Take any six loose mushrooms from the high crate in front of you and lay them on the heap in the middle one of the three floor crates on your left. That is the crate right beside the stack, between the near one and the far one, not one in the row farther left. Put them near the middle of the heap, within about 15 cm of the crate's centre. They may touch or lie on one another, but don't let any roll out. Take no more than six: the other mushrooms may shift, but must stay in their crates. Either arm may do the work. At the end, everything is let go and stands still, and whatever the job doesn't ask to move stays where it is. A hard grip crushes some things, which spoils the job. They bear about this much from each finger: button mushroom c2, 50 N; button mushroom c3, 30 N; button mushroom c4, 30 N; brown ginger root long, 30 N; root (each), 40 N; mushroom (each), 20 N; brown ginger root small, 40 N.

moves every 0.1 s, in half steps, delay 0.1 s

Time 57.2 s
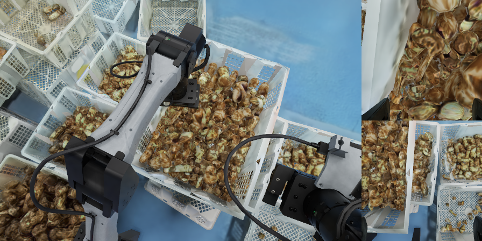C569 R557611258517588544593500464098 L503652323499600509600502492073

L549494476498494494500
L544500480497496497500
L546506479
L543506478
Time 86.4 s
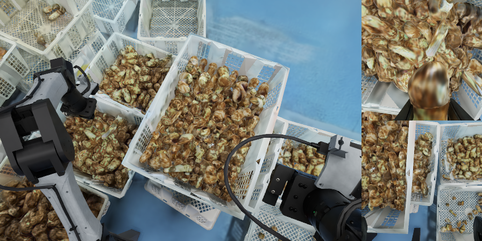C569 R557611258517588544593500464098 L418705333498600500598502481030

L447552524507500502500
L448548525508500504500
L451552522507500502500
L452556521505502502500
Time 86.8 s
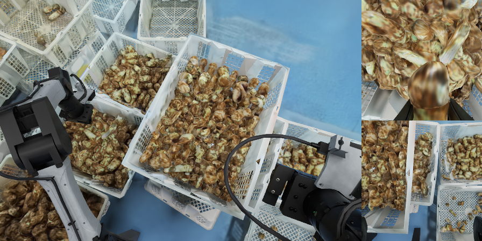C569 R557611258517588544593500464098 L411717334498600500599502483030

L454556521505502502500
L461560521505502502500
L467558520507502502500
L471552521508502504500
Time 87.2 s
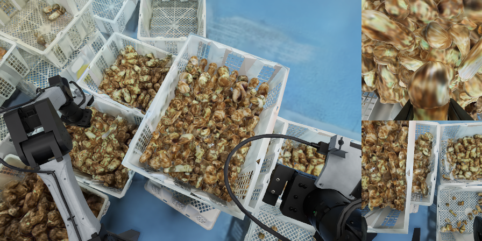C569 R557611258517588544593500464098 L407730335498600500599502484030

L479530518505504502500
L482520519505504502500
L482516521508504504500
L482516521508502504500
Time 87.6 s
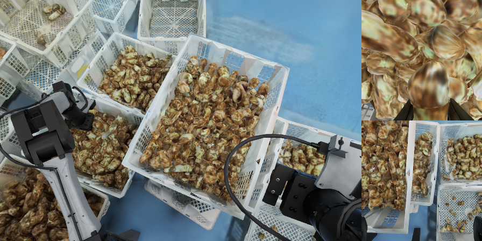C569 R557611258517588544593500464098 L406737335498600501599502484030

L485516516
L485512516
L483502517505502502500
L483498519505502502500
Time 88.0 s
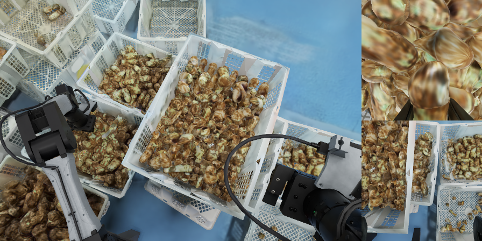C569 R557611258517588544593500464098 L406742335498600500599502484030

L483500519507502502500
L485502516505502502500
L484506514505502502500
L485502516505502502500
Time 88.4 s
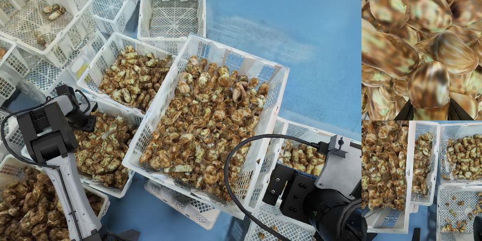C569 R557611258517588544593500464098 L406743335498600500599502484030

L485500516505502502519
L484498514505502502519
L485494512505502502510
L484490514506502504500
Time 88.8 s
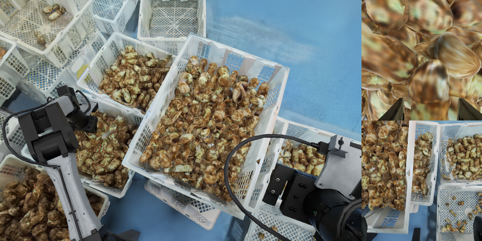C569 R557611258517588544593500464098 L406745335499600500599501484048

L484490514505502502500
L487490511
L491492510
L496496501
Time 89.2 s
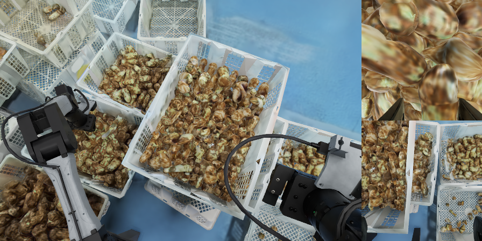C569 R557611258517588544593500464098 L404744337498600503599503483048

hold
hold
L500478500
L500460500
L501428502
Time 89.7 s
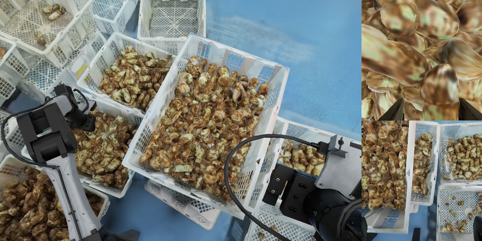C569 R557611258517588544593500464098 L404744336498600502598502483048

L501394504
L511356507508504504500
L519334510510508505500
L540332500508520504508
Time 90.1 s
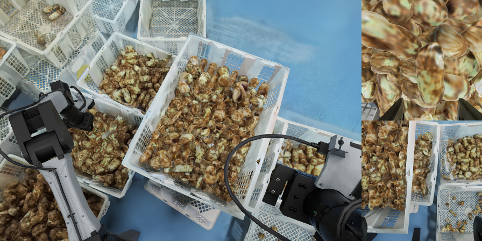C569 R557611258517588544593500464098 L405729335499600501598502482048

L557344494505530502508
L577356485503540501511
L589364482503546501508
L592368479503548503510
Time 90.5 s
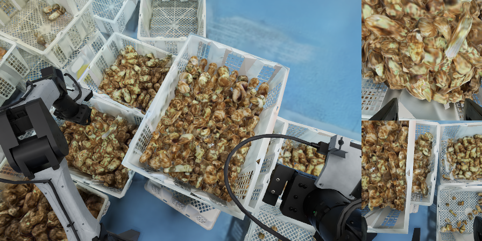C569 R557611258517588544593500464098 L414706332499600501594501467062

L592370479505546502506
L591378475505546502500
L590384474503546501500
L591388469503544501500
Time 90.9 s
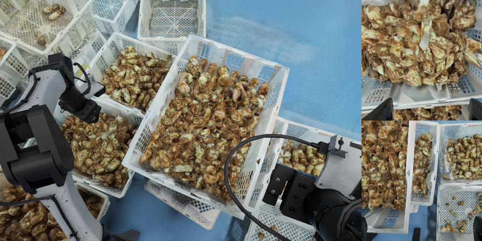C569 R557611258517588544593500464098 L429687328499600501584501446067

L593392468503544501500
L597394469505544502500
L601396468504544501500
L603402467504544501500
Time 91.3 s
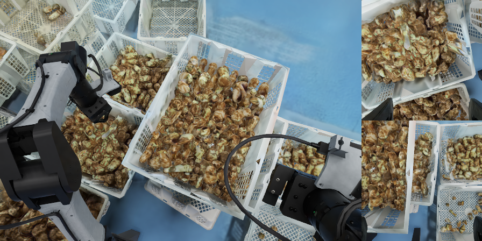C569 R557611258517588544593500464098 L442673322500600500572500430067

L604404469507542502500
L596412478511538500500
L588420479513534500500
L578430480513530500500
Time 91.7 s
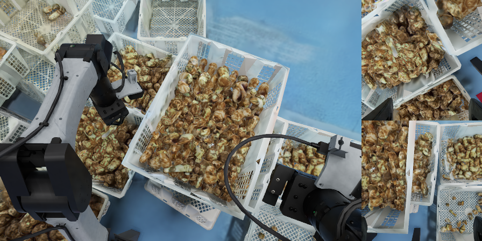C569 R557611258517588544593500464098 L460661315500600498553498415067

L580440475511528500500
L584444474510528498500
L583446472508528499500
L583452472510526498500
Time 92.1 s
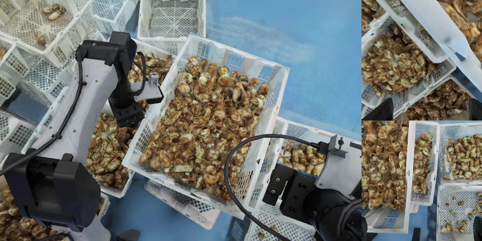C569 R557611258517588544593500464098 L473656311500600498539498408067

L585456471510526498500
L586460469510526498500
L586466469509522497500
L584470467508516497500
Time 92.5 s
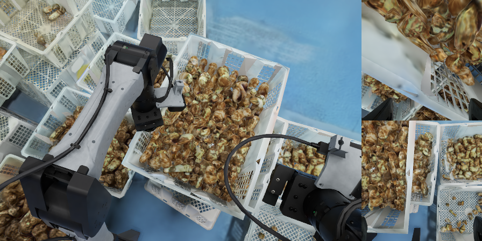C569 R557611258517588544593500464098 L487653306500600499523499403067

L578474468508512497500
L555476476508506497500
L546484479
L543488482
